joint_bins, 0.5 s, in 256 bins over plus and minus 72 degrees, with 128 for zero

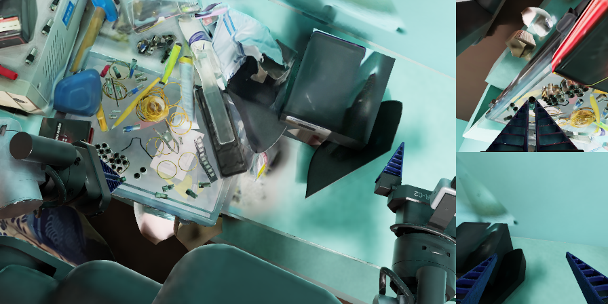R joints 11 -19 5 -136 -11 40 -82, 436 -218 193, 95 15 -26, 15 -99 -1, 103. L joints 29 76 5 -148 61 60 -89, 197 255 98, 18 -23 -96, 71 70 -3, 10. Camera 129 7 1084, 19 9 -98, 41 -91 0

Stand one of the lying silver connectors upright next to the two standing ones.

128 128 128 128 128 128 128 255 149 130 140 132 136 104 177 0
